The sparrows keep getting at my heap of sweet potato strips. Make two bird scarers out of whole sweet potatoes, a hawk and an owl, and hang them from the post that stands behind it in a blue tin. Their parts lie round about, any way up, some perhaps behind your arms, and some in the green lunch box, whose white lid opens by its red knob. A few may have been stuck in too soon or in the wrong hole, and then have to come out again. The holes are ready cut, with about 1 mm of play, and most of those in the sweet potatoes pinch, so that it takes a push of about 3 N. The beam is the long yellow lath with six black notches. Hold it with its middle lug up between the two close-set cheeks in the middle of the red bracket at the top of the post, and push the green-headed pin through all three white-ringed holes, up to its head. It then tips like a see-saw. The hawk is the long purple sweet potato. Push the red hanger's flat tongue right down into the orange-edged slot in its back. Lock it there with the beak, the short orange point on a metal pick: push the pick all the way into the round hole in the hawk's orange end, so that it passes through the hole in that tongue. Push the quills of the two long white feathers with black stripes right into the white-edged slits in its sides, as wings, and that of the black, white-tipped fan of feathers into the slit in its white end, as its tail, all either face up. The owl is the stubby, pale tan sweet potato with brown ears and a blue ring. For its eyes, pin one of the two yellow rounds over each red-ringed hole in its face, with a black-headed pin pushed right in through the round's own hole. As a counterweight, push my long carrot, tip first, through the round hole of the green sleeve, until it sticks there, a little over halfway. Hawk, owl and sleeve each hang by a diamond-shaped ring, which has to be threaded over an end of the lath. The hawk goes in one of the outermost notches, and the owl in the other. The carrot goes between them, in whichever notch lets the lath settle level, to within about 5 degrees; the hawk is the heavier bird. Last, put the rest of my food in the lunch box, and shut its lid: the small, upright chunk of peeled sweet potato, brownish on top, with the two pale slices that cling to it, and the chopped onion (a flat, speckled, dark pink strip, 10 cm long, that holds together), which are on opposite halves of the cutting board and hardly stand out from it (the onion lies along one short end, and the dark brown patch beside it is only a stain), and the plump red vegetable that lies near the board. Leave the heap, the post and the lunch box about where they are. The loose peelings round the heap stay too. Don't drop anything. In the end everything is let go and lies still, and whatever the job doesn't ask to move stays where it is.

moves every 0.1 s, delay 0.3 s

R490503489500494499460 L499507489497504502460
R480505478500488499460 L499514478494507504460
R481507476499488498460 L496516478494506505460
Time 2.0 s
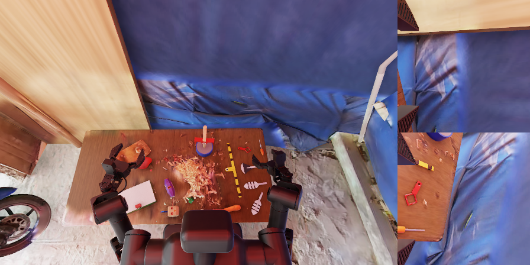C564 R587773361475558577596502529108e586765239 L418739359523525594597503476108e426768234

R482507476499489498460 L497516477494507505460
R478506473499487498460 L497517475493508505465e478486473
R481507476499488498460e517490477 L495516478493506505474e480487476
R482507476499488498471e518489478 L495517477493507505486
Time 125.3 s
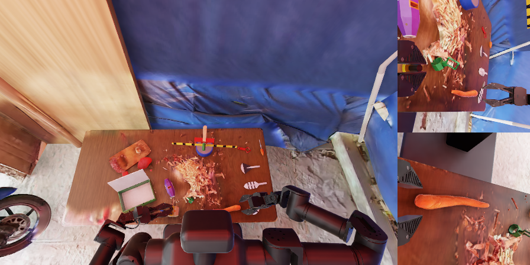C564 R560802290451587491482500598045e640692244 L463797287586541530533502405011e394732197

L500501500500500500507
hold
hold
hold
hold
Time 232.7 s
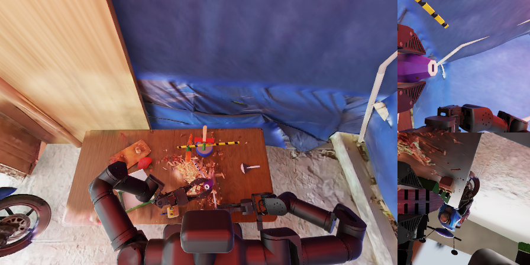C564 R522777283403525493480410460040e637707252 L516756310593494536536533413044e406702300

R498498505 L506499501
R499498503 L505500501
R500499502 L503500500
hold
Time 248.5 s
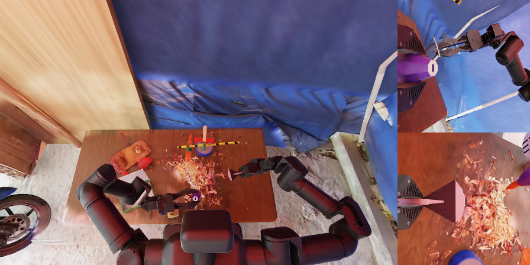C564 R558779330456590502479487597011e637706257 L500768298597511522516543411044e399696294

R487489487501498506490
R486489486500498506490
R479484483500498509490
R475482479500497511490
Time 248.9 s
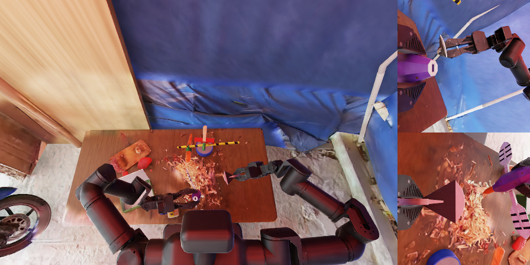C564 R549773325445584502478483596010e638700255 L500768298597511522515543411044e399696294

R486491486500498507490
R486492485500498507490
R479487481500497509490
R475485477500497511490
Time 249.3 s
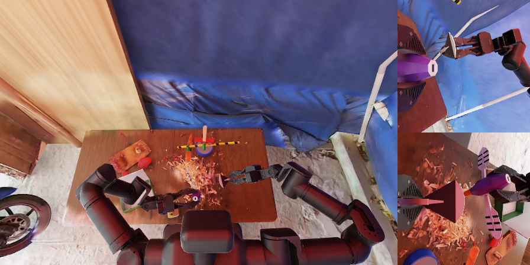C564 R541767319435576501477479595010e639695253 L500768298597511522515543411044e399696294

R485491485499498507490
R485492484499498507490
R478487482500497510490
R473485476500496512490
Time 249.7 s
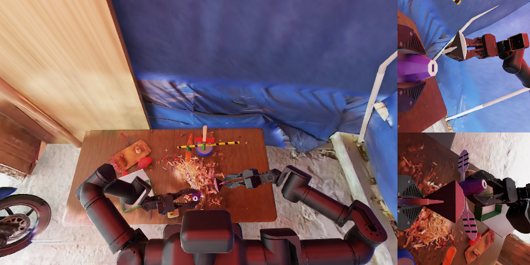C564 R533762313426567500477474594010e639693252 L500768298597511522515543411044e399696294

R483491485500498507490
R483493484499498507490
R477489481500497510490
R472487476500496513490
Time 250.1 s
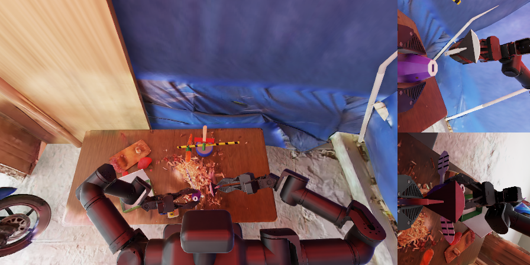C564 R524757307418557498478470593010e639694252 L500768298597511522515543411044e399696294

R472488476500497513490
R472489476500497513490
R473489476500496512490
R473490477499496512490
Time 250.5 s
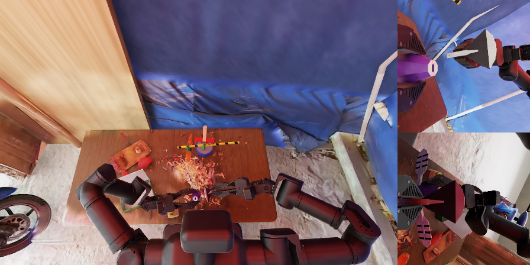C564 R515752301410544496479466591010e639699252 L500768298597511522515543411044e399696294

R474491479499497512490
R477493482500498511490e491536494
R484496487500498508490e492529493
R487497490499499506490
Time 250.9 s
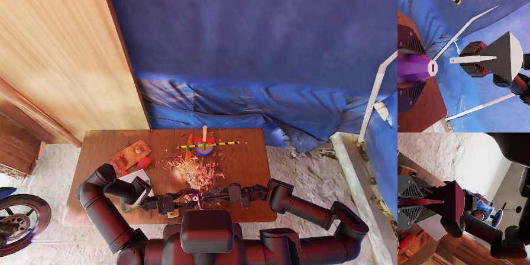C564 R504748292404528492481461590010e637709253 L500768298597511522515543411044e399696294

R489498493500499505490
R490499492500499505490
R494500496
R497501498
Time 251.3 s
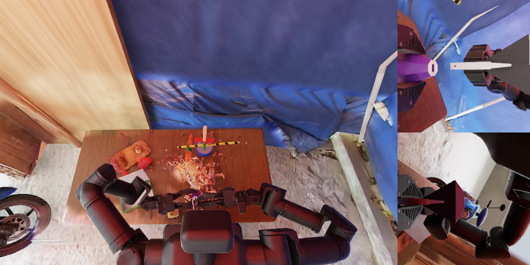C564 R497746288402518490483458589010e634720252 L500768298597511522515543411044e399696294

R498502499500499501490
R498505501
R499506502
R500506503
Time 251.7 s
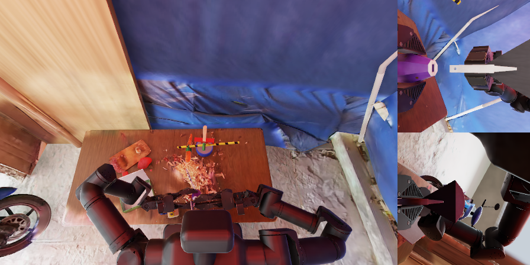C564 R494746286402514489484457589010e632724251 L500768298597511522515543411044e399696294

R500506503
R500505502
R500503501
hold
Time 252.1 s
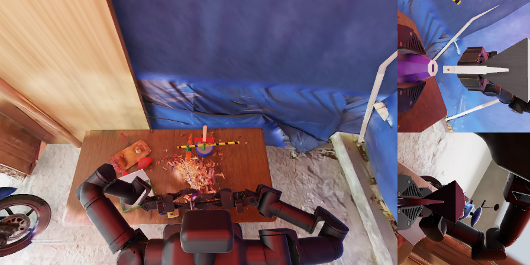C564 R494749287402514488484457589010e631727251 L500768298597511522515543411044e399696294

hold
hold
hold
R501501501500501501490
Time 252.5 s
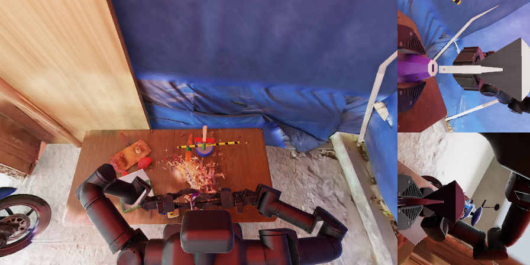C564 R494750287402514488484457589010e630728251 L500768298597511522515543411044e399696294

R502503503499501502490
R502504503
R501503502
R500503502
R500503502
R500503502
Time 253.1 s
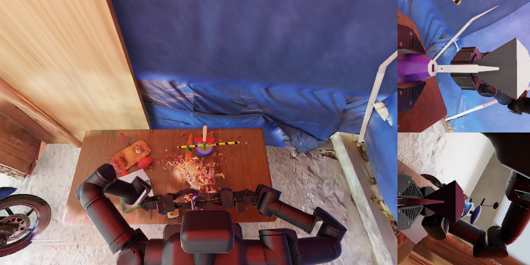C564 R495751288401512489485457589010e630729251 L500768298597511522515543411044e399696294

R501503501
R501504501
R500505502
R500506503
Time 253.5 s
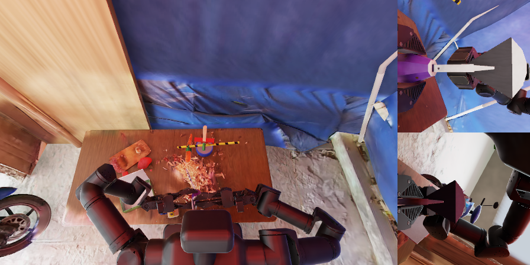C564 R495752289401512489485458589010e629729251 L500768298597511522515543411044e399696294

R500506503
R501507503
R501506503
R500505503
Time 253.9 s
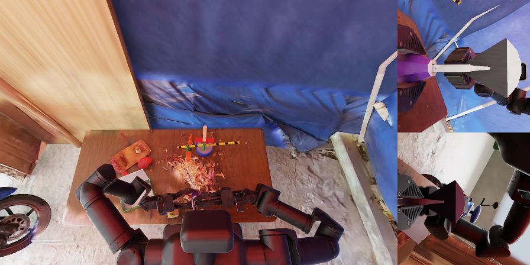C564 R495753290401512489485458589010e629731251 L500769298597511522515543411044e399696294

R500504502
R500503501
R500504501
R500503501
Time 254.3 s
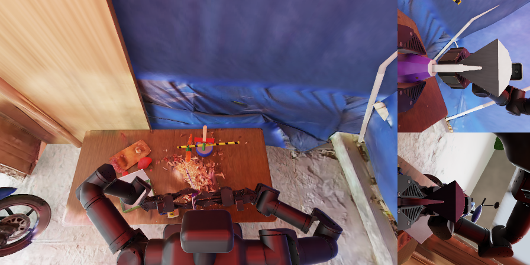C564 R495755291401512489485458589010e628732251 L500769298597511522515543411044e399696294

R500504502
R501506502
R501505502
R501505502
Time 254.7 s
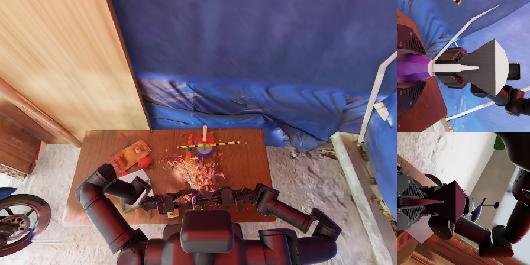C564 R495756291401511489485457589010e627733251 L500769298597511522515543411044e399696294

R501505502
R501505502
R501505502
R501505502
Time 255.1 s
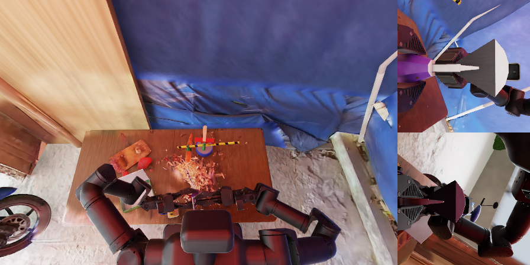C564 R495756291401511489485457589010e627733251 L500769298597511522515543411044e399696294

R501505502
R501505502
R501505502
R501505502
R501503501
R500502500500500500490
R500502500500500500514
R500503500500500499512
R501502500500501499510
L499503501
L499503501
L499503501
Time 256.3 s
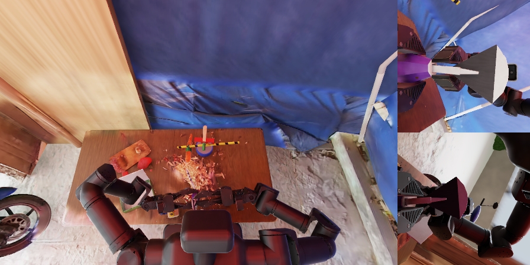C564 R495756291401511489485457589019e627733251 L501768297597510522515542411044e399696294

L499502500
R508499502 L486494502505503501490
R517498504 L474486505511507502490
R516501505 L475487508510506501490
R509500503500500499500 L475487509511506501490
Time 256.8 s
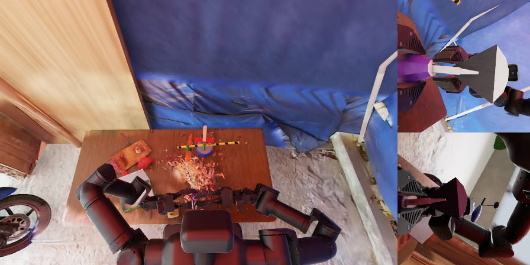C564 R496756291401511489485457589021e628732251 L500768297597510521514544411044e398695294

R505498501 L471485507513507502490
R503497501500499499500 L476488510511505502490e487490484
R502497501501499499500 L476488508511506501490e487494484
R502496502502499498500 L472485506514508501490
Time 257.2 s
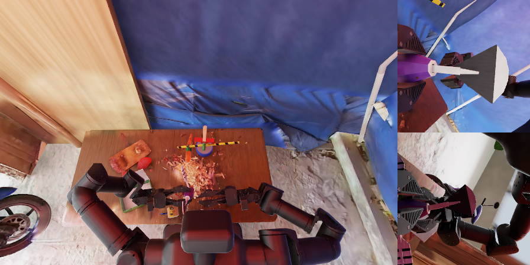C564 R500756292401512489485457589021e630729251 L490762299599509512505557418044e394690290

R501494501502499497540 L472485508516509502490
R499492501502498497540 L476487506516509501490
R496489501504497495536 L481490504516509501490
R493487502505497493518 L484492503516508501490
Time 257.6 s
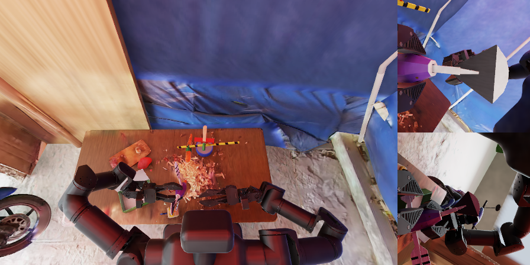C564 R501755292402514488483457588025e631727251 L479757300600509501495571429044e389687284

R492485501506496492508 L487493501516508501490
R491486501506496492500 L488494500516509501490
R491489502506496492500 L491495499515509500490
R490491501506495492500 L492495499514508500490
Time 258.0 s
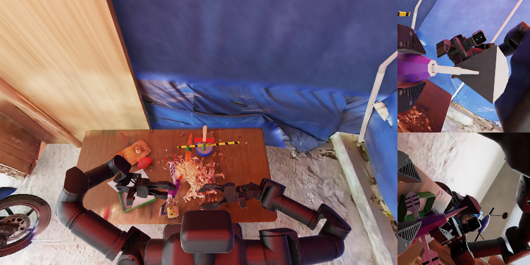C564 R500752292404524485475455586064e631724254 L471754300599512489484584448044e387686280

R489492501506495492500 L494497497514508500490
R489493501507496492500 L496498496515508500490
R489496501507496492500 L498499495514508500490
R489498499506495492500 L499500494513508500490
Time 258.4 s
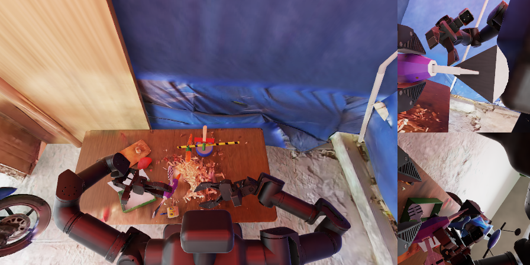C564 R496750293409538481464453581065e630724259 L467754299596516479478593469044e384686277

R489500500506495492500 L501502493513508500490
R489501500506495492500 L503504491513508500490
R489504499506495492500 L508507488514509500490
R489507499506495492500 L511510486515509501490
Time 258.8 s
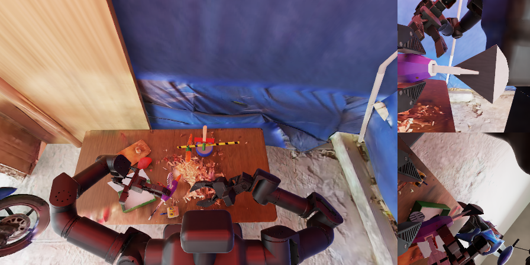C564 R493750293416551480453453574065e625728266 L465755296593522470474596491044e382686274

R489510499505495492500 L514512484514509501490
R489511499504496493500 L514511485512508500490
R491510499504497494500 L512509487510507500490
R495505498502498497500 L507504493505503499490
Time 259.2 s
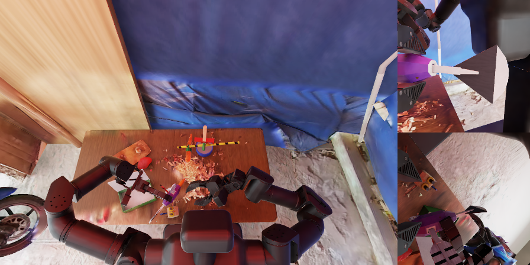C564 R489753294425563479443454568065e619731275 L468759290588530464473595514044e381686271

R495504497e492507503 L506503494504502499490
R494507498501499499500 L506506494505503500490
R493507497 L506505493505503500490
R494506497500499499500 L505504495504502500490
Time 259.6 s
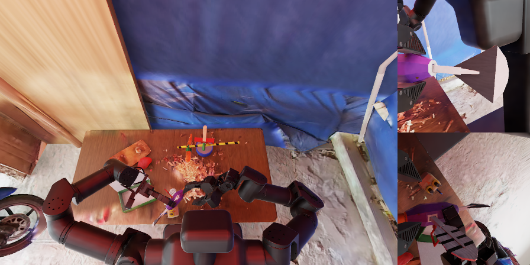C564 R487756294430569480437455564065e614733280 L471763286585535461475593527044e380687269

R495506498500499498500 L505504496503502499490
R496505499 L505504497503502499490
R496505498 L505504495503502500490
R496505498500499499500 L504503495503502500490
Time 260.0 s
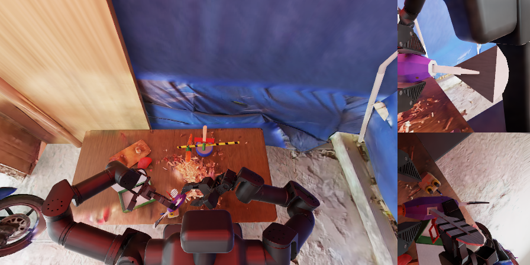C564 R484759293431570480436455563065e611735281 L473765284583538460476591534044e379688268

R497503498 L503501498
R498501499
hold
hold
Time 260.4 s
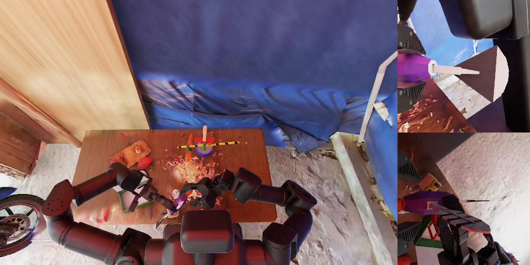C564 R483761293433571479435456562065e609736282 L474766282582539458477589539044e379688268

hold
hold
hold
R496504499
R492508498501500499500
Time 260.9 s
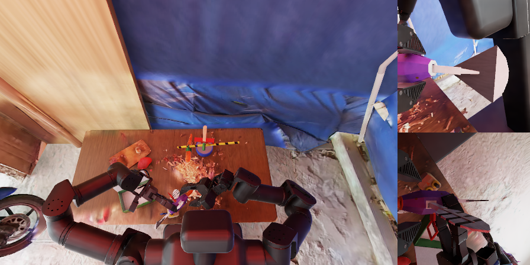C564 R483761293433571479435456562065e609736282 L474766282582539459477589539044e379688268

R491508497
R493506497
R495505498
R495505498501500500500
R495505498
